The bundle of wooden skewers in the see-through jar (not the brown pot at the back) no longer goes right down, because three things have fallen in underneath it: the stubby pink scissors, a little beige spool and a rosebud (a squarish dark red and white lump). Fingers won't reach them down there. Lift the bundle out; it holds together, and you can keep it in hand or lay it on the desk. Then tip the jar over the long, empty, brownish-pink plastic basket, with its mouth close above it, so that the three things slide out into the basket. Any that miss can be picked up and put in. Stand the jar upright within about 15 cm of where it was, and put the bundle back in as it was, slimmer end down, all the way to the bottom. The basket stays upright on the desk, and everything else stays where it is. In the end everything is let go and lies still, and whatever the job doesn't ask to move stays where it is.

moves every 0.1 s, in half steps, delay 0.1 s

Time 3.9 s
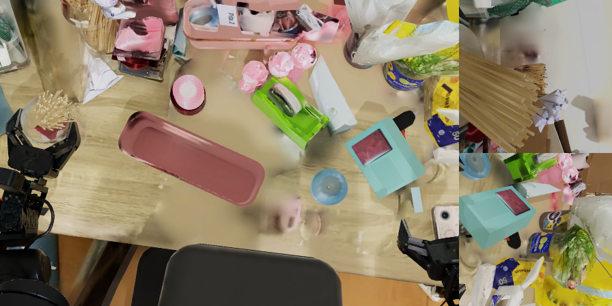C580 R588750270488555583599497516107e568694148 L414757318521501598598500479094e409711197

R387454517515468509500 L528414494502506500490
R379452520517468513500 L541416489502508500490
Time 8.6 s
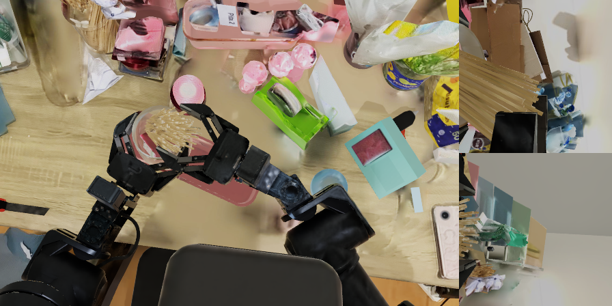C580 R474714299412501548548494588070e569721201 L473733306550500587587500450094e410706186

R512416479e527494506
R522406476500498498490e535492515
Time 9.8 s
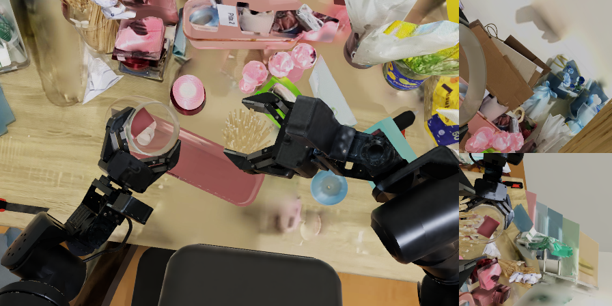C580 R500693293417547529534501594070e585710234 L469733308551499586567563460094e404704190

R502494504 L481520512526498548490
R500494502 L485516507519500535490
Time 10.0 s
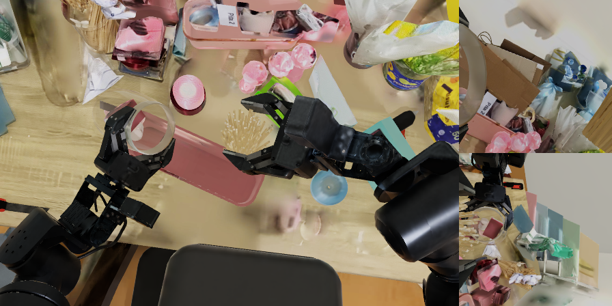C580 R500693293417548529534500594070e587710235 L468735309551500586554578468094e402704192

R500496500 L488512505512500521490
R498496498 L492508505507500511490
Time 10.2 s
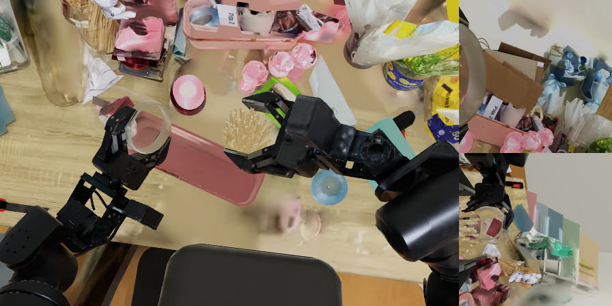C580 R501693294417548530534500594070e587709235 L466736309551500586546585473094e402704192

L496504502
hold
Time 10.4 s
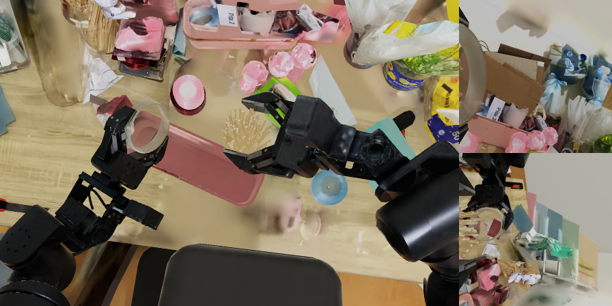C580 R501693294417547529533500594070e587709235 L466737310551500586543586474094e401704193

hold
hold
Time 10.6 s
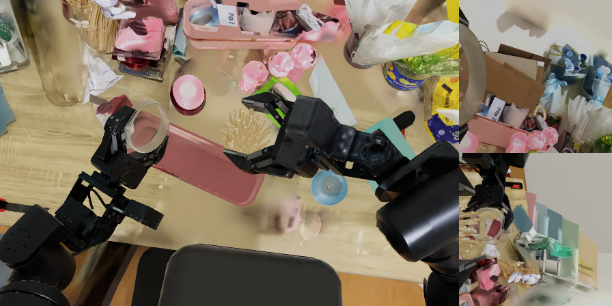C580 R501693294417547529533500594070e587709235 L466737310551500586543587474094e401704193

hold
L502510500505500508490
L504518498507500515490
L512536495516500529490
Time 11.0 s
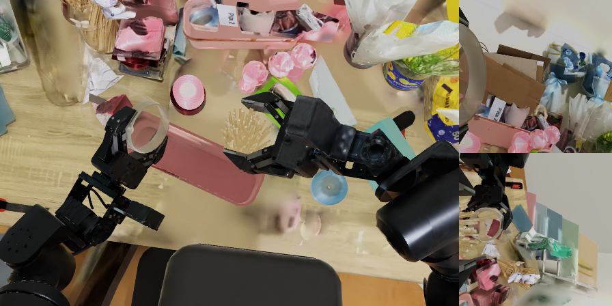C580 R501693294417547529533500594070e587709235 L466738310551500586539589477094e401704193

L517546493525500540490
L521546492526500546490
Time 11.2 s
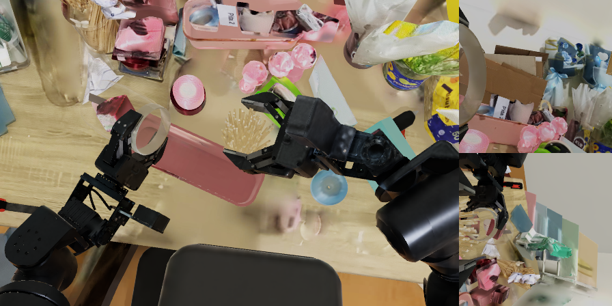C580 R501693294417547529533500594070e587709235 L467741309552500586527595484094e402705194

L521538492528498550490
L519522492530498548490
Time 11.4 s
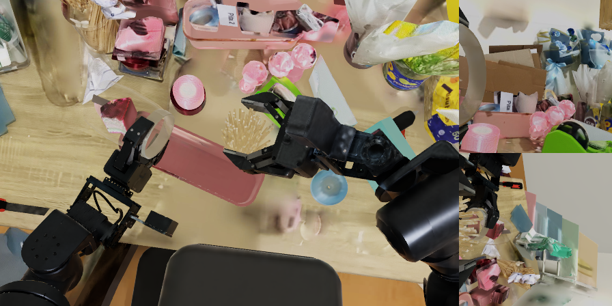C580 R500693294417547529533500594070e587709235 L469746308551500586509599494094e404706194

L519512490528500546490
L514506495523500540490
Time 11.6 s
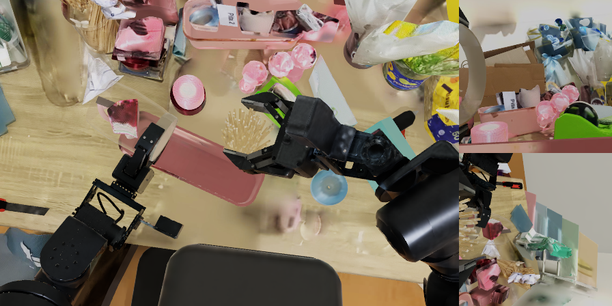C580 R500693294417547529533500594070e587709235 L471748307551500586491599505094e406707194

L510506497521500534490
L506508498518500531490
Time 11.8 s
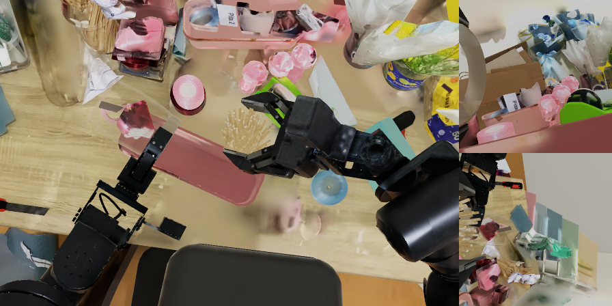C580 R500693294417547529533500594070e587709235 L472748307552500586477596514094e407708194

L502508500516498527490
L502506500514498525490
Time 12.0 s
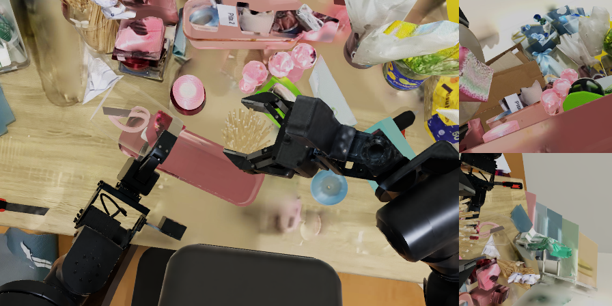C580 R500693294417547529533500594070e587709235 L472749307552500586467592520094e407708194

L502506500514498525490
L502506500509500517490
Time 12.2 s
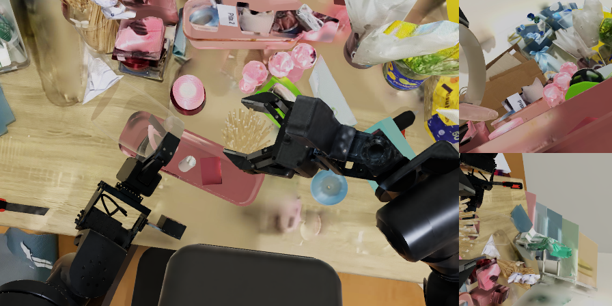C580 R500693294417547529533500594070e587709235 L472749307551500586458587525094e408709194

L502506500505500512490
L500502500502498506490
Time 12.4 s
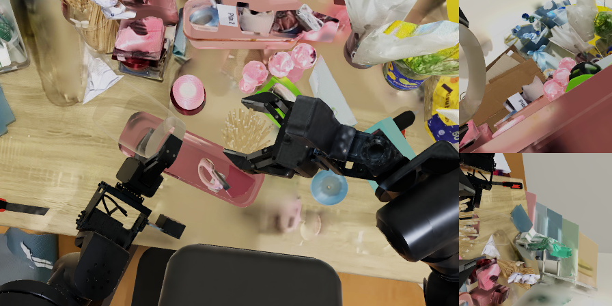C580 R500693294417547529533500594070e587709235 L473749306552500586453584528094e408709194

hold
hold
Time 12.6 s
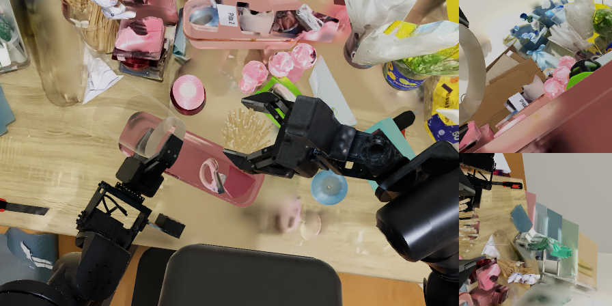C580 R500693294417547529533500594070e587709235 L473749307551500586452583529094e408709194

hold
hold
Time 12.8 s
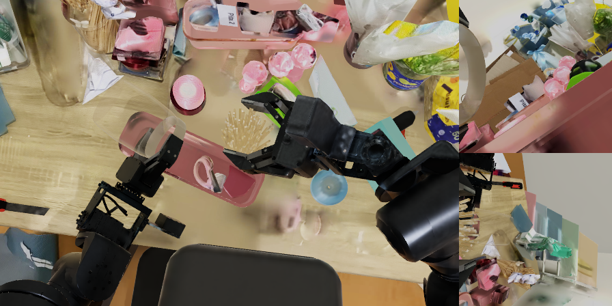C580 R501693294417547529533500594070e587709235 L473749307551500586452583529094e408709194

hold
hold
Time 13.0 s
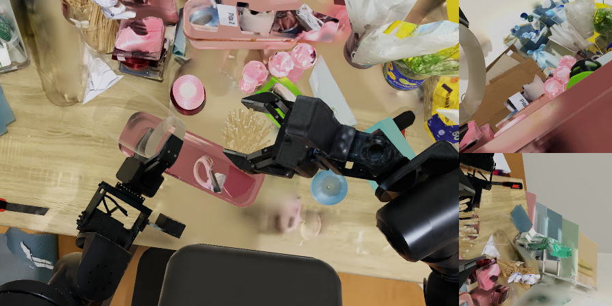C580 R501693294417547529533500594070e587709235 L473750307551500586452583528094e408709194

hold
L498498500495500490490
L496498502491500483490
L496490502481502465490
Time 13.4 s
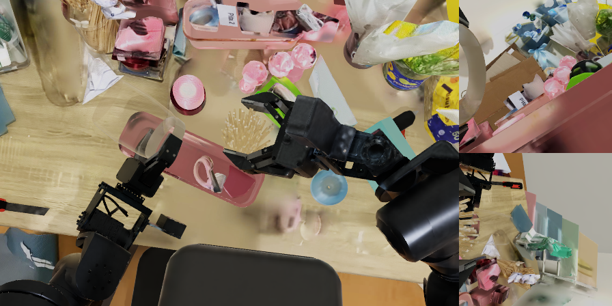C580 R501693294417547529533500594070e587709235 L472750307550501586455586526094e408709194

L492484505474502452490
L489474507470502446490
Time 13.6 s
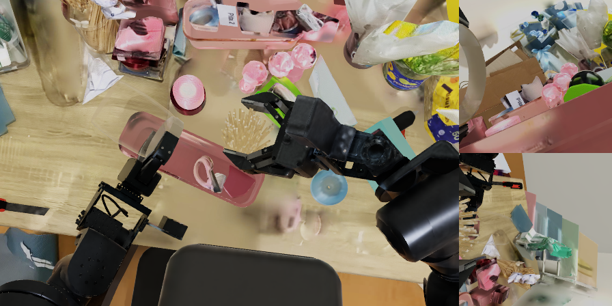C580 R501693294417547529533500594070e587709235 L472750307551501586469593518094e407708194

L487470507465502443490
Re518490503 L485460509465506441490
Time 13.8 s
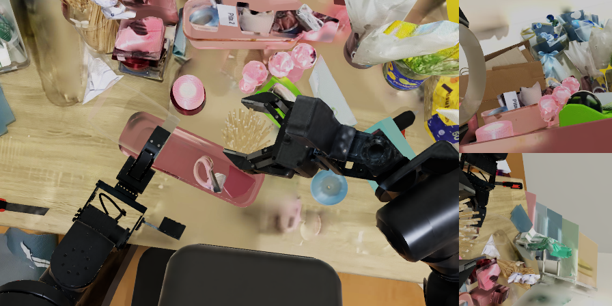C580 R501693294417547529533500594070e587709235 L471748307551501586489599505094e405707194

Re520488502 L483454509465508443490
R507502508 L481450510466508445490
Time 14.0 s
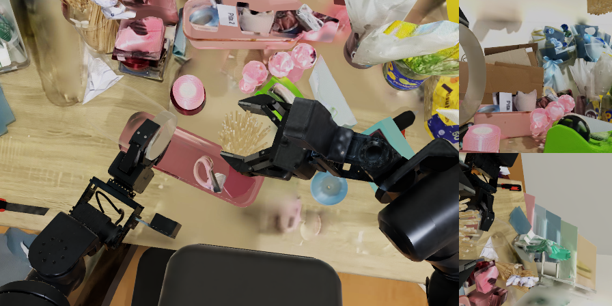C580 R500692293416547529533500594070e588709235 L470744308553501585512599491094e402706195

L485452507463510443490
R480502502 L498458500461512443490
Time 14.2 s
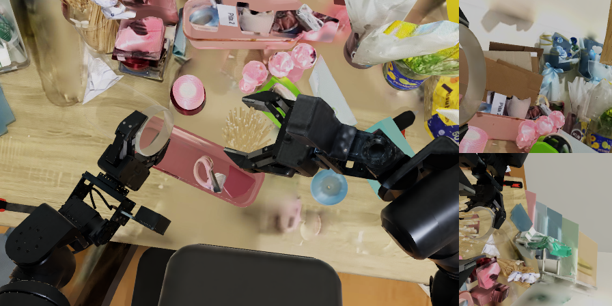C580 R501692294417547530534500594070e588708236 L468740309555501583532592477094e399704196

R462502505500496500490 L508464495462514447490
R433500511500492500490e480484548 L519470488460514447490
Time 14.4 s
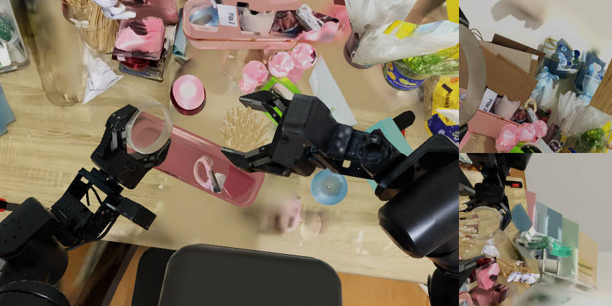C580 R499693294417547530533500594070e587708237 L468736309559502581549579462094e397702197

R415500517502492500490e471480560 L521476488460516447490
R405500519502490498490 L525482484458518447490
